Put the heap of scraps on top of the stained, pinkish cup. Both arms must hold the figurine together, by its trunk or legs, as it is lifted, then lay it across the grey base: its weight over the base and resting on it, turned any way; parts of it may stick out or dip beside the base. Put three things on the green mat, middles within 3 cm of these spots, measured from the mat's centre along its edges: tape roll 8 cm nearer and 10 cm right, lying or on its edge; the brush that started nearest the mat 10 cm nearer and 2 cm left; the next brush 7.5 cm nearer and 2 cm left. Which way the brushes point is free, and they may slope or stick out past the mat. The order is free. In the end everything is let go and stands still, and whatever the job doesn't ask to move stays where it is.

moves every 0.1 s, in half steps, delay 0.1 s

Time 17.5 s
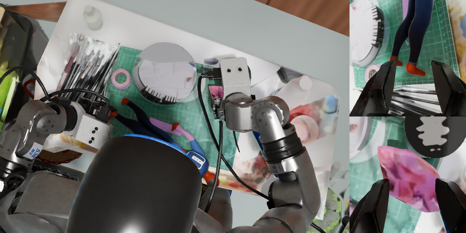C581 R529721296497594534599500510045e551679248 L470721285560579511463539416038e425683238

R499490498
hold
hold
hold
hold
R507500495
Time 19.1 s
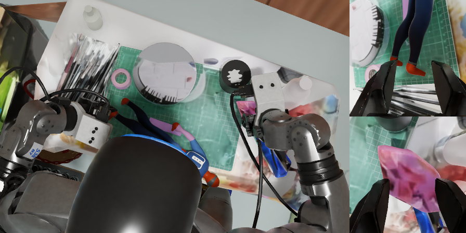C581 R545718287495594534599499517045e562673237 L470721285560579511463539416038e425683238

R520506484
R528506483500496500500
R531504485
R532500488502498499500
R532500488502498499500
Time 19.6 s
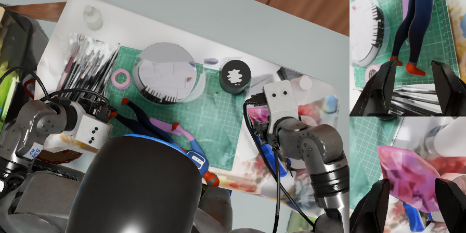C581 R549719283492594533598501520045e566668233 L470721285560579511463539416038e425683238

R533500490
R533502490501498497500e513472483
R535504490499496498500e512472485
R536506487
R534506494500496500500
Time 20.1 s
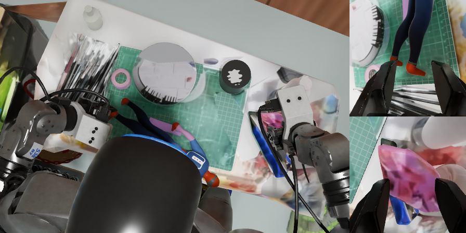C581 R555718281491594533597501523044e569663230 L470721285560579511463539416038e425683238

R538506495
R540506494499498498500
R541506496499498498500
R542506498
R540506498501498497500
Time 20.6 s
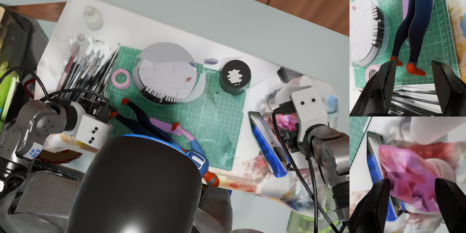C581 R561719280489594533597502526044e570660228 L470721285560579511463539416038e425683238

R536508500
R532510499501498496500
R523514498
R515514501
R511510500
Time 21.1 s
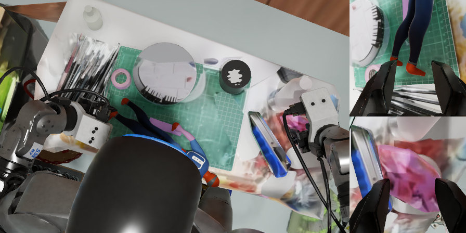C581 R566720281489594533596501528044e570659228 L470721285560579511463539416038e425683238

R510506498
R509502497499502498528
R508500499499502498528
R509502497499502498518
R509502497
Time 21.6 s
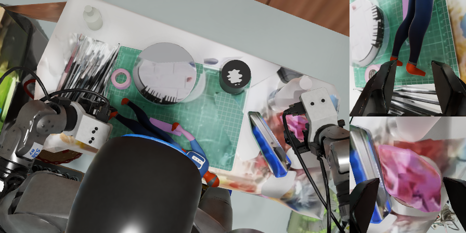C581 R566721281489594533596501528069e570659228 L470721285560579511463539416038e425683238

R508502497
R509502497
R509502497
R509502497
R509502497
R508502497
R508502497
R507492495
R508482493
R499474492502498499500
R489474493502496499500
R479478495503494501500
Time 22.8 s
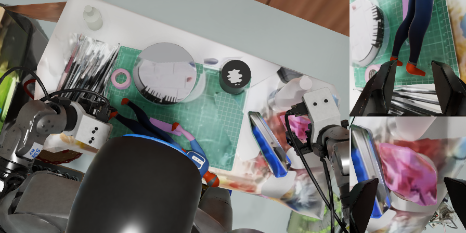C581 R566718280489594533596501529071e570657227 L470721285560579511463539416038e425683238

R475482494503492501500
R475486494503492501480
R472488493503492501480
R471490496503494501488
R470494494503494501500
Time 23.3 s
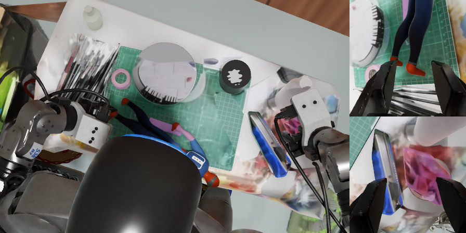C581 R560715279486593534594502535052e571656226 L470721285560579511463539416038e425683238

R471496496502494499500
R468498495503494501500
R466500495501494502500
R469500496503494501500
R468502495501494502500
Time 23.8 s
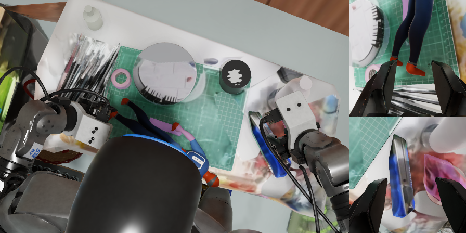C581 R553714279483592535592502540052e570657226 L470721285560579511463539416038e425683238

R469502496503494501500
R466504495
R466504495500494500500
R456508490501492502500
R446508492503490501500
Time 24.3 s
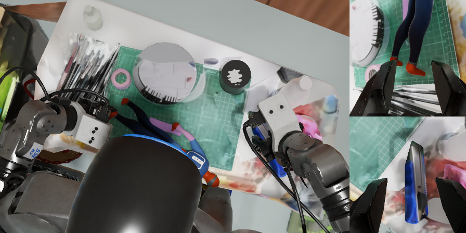C581 R546714278481591535590502545052e570660227 L470721285560579511463539416038e425683238

R435512490503488503500
R433514486501488502500
R435514485503488501500
R435514485501488502500
R435514485501488502500
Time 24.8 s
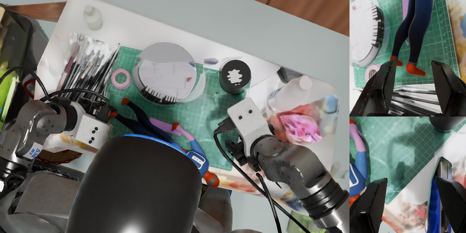C581 R530717277475590537585501553052e566668230 L470721285560579511463539416038e425683238

R434514483500486500500
R434514482502486499500
R436514481503486501500
R433514480501486502500
R436512481501486502500
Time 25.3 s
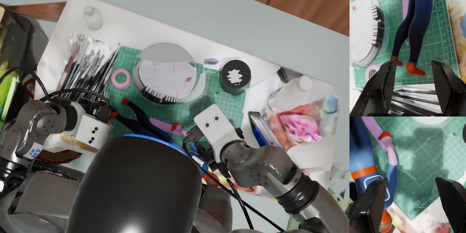C581 R518718275471588537580501560052e561675234 L470721285560579511463539416038e425683238

R456508484500490500500
R464508483500490500500
R462508484500490500500
R456508484501490502500
R472506487500494500500
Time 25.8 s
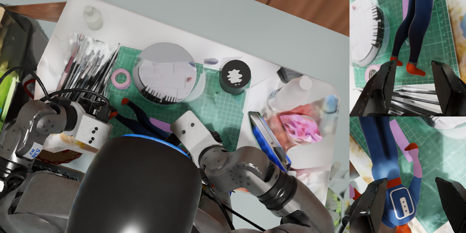C581 R507720273467587536576501565052e556680237 L470721285560579511463539416038e425683238

R479506489500494500500
R479506489500494500500e493502511
R474506488500494500500e491502512
R477504489
R476504485497494503500
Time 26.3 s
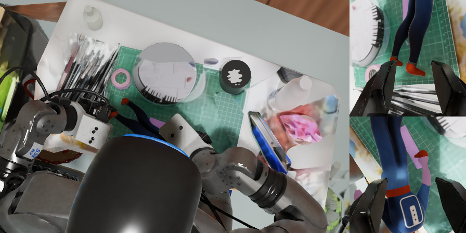C581 R503720273467587537574499568052e553682239 L470721285560579511463539416038e425683238

R476504487497494503500
R477504489499494503500
R482504492
R491502493
R495502493
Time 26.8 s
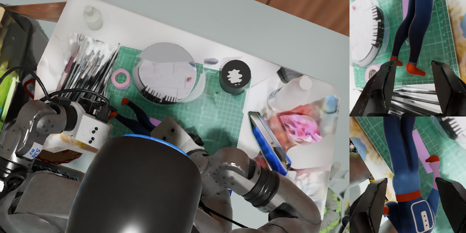C581 R500720272465587536572500570052e551683240 L470721285560579511463539416038e425683238

R494502494
R494502494
R494502494
R493502492
R494500494
R494500494
R494500494
R493502492
R493502492
R495502493
R495500493
R495500493
R490508495 L506506500
R486516497 L511512500
R485526499 L515520501
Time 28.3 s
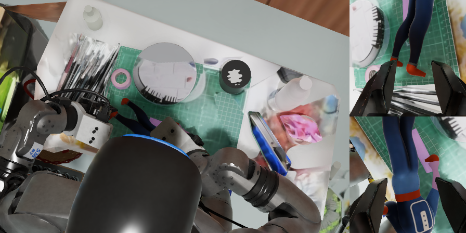C581 R500721272466587536572499570052e551683240 L471722285561579511463540416038e426684238

R483532500 L515524501
R483532500 L517526500
R484532502 L517526500
R484532504 L517526500
R484530504 L515526501501502502500
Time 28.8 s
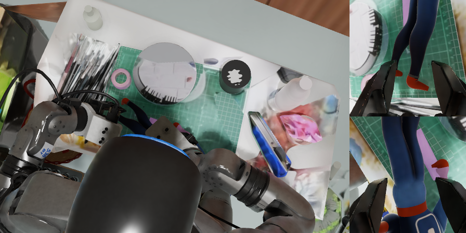C581 R497727273466587536572500570052e549684240 L475726285561579511464540416038e428686239

R488520502 L510520498
R491518503 L508516499
R489518504 L510514498
R488516502 L511514500
R489512500 L508512499
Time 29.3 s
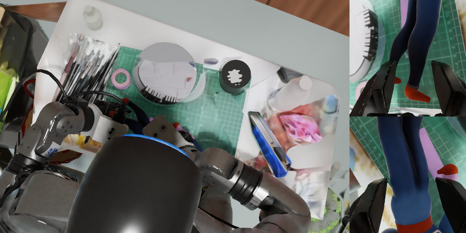C581 R496732274466587536572500569052e548685241 L477729286561579510463540416038e430688240

R491506499 L504508501
R493502498 L504504499
R493500498500496500476 L502502499500500500470
R494500496500496500476 L502502499500500500470
R494502496500498500486 L502502499500500500481
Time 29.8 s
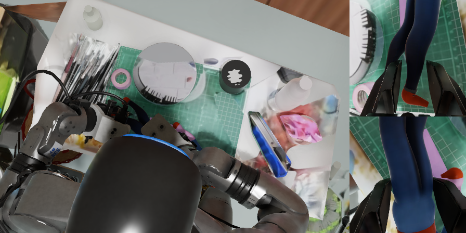C581 R495733275465587535572500570040e547685242 L477730286561579510463539416023e430688240

R497502497501498502489 L501502497501502502489
R497502497500498500489 L501502497501502502489
R495500498501498502489 L501502497501502502489
R497496497 L501496497
R497490497 L501492497
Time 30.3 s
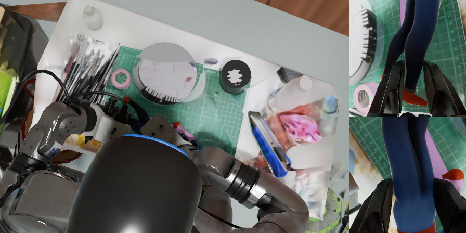C581 R495733275465587535571500570038e547685242 L477730286561579511463540416019e430688240

R497482497 L501484497
R495476498 L502478499
R493472498 L500474500
R496470499 L500472500
R496470499 L498472501
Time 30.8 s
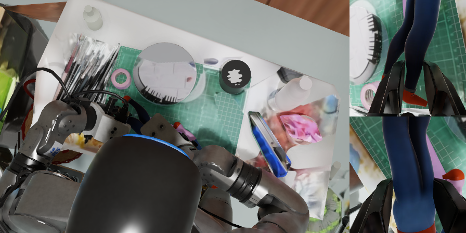C581 R495729274465587535571500570038e547685242 L478727286560579510462540417019e430688240

R495470498 L499472498
R495478498 L499480498
R496488499 L499490498
R496494499
R496496499
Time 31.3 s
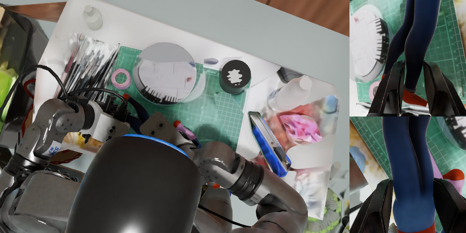C581 R495725274465587535571500570038e547685243 L478723286560579510462540416019e429687240

R496496499
R496496499
R496496499
R496496499
R496496499
R496498499
R496498499
R496498499
R496498499
R496498499
R496498499
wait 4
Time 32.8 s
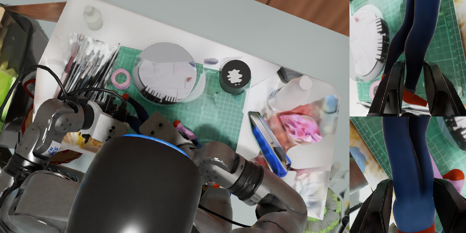C581 R495725274465587535571500571038e546685243 L478722286560579510462540416019e429687240

R496500508 L499500509
R495500517 L498500518
R495500527 L497500527
R496500531 L496502531
R495500534 L497502533
R495500534 L498502535
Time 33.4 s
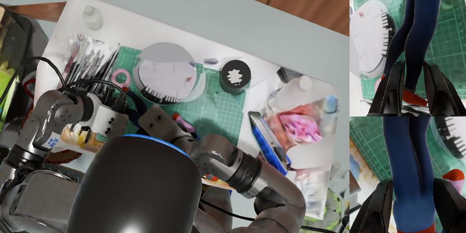C581 R494725279466587536571499571038e546684246 L477722290560579510462539416019e429688244

R495500534 L496502536
R497500533 L497500533
R495500534 L496500531
R495500534 L495500534
R496500536 L496500536
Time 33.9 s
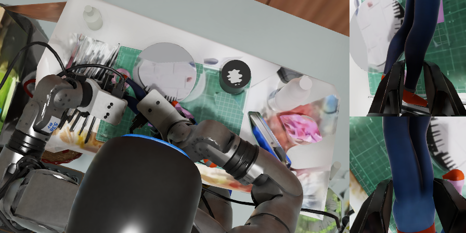C581 R493725286465587535570499571038e544681251 L476723298560580510462539416019e430688251

R496498536 L498500535
R496500536 L498500535
R497498537 L496500536
R495498538 L497500537
R497498537 L497500537
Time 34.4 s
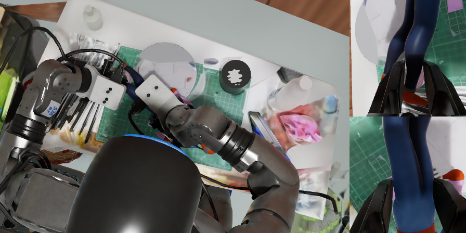C581 R493725292466587535571499571038e542679255 L476723304560580510462539416019e431688257

R495498540 L497500537
R496498536 L495500534
R496496536 L495498534
R497496537 L496498536
R496494542 L495496540
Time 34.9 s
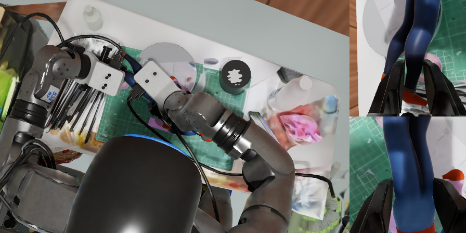C581 R492726299466587535571500571038e539676260 L475723310560580509462538416019e433687263

R497496539 L497498537
R497496539 L496498536
R497496539 L497498537
R497494544 L495496540
R498494541 L497496537
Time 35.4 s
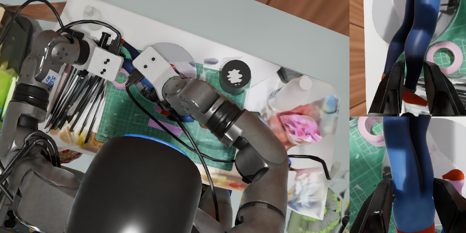C581 R491726306466587534571500571038e536673264 L474724317560580509462538416019e436685270

R499494539 L496498536
R499494539 L498498535
R500498534 L498502530
R500502530 L499506526
R501504521 L500508517
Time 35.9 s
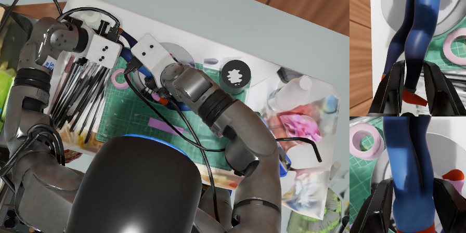C581 R490727312465587534571501571038e531670266 L473724323560580508461537416019e439682276

R504504516 L502508512
R505498513 L503502509
R505496513 L503498509
R506496511502504499514 L505498507504500499515
R506496511502504499513 L505498507502500499515
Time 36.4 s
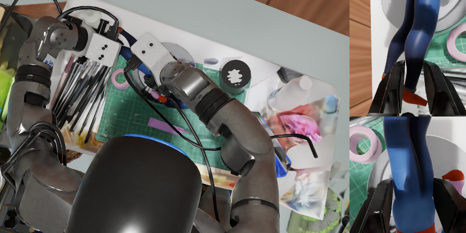C581 R489728313464587534571501571039e530670267 L473726324560579509462538416020e440681277

R510498509501504497509 L505496507502502499512
R516500509 L503494508
R516500509 L505492509
R516498509 L505492509
R516498509 L503492509
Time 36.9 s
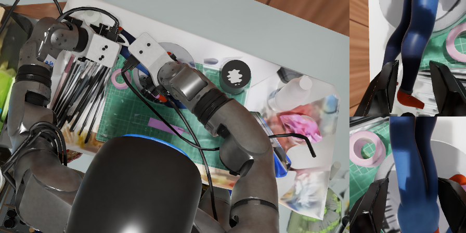C581 R488728313463586534570502571049e529670267 L473727324560579508462537415033e440681277

R516498509 L503492509
R513498508 L503492509
R517490505 L499482509
R522482501 L492476507
R524474496 L488466507
R525472493 L484460508
